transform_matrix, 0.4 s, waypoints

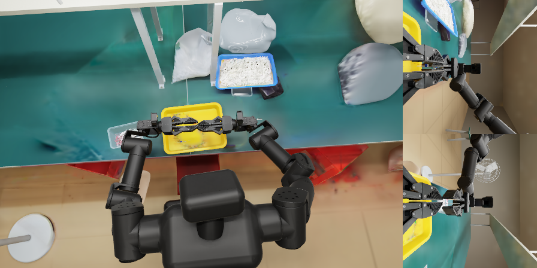R 432 4 156, 1 100 0, 100 -1 0, 5. L 430 21 182, 0 -100 -1, -100 0 1, 18. Camera 56 14 1231, 30 -2 -96, -7 -100 -1
right matrix: -0.004 1.000 0.006 0.432 0.001 -0.006 1.000 0.004 1.000 0.004 -0.001 0.156; gripper: 0.005
left matrix: 0.007 -1.000 -0.004 0.430 -0.006 0.004 -1.000 0.021 1.000 0.007 -0.006 0.182; gripper: 0.018

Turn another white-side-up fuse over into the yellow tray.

right matrix: -0.002 1.000 0.005 0.431 0.001 -0.005 1.000 0.004 1.000 0.002 -0.001 0.155; gripper: 0.002
left matrix: 0.005 -1.000 -0.004 0.430 0.001 0.004 -1.000 0.021 1.000 0.005 0.001 0.182; gripper: 0.000
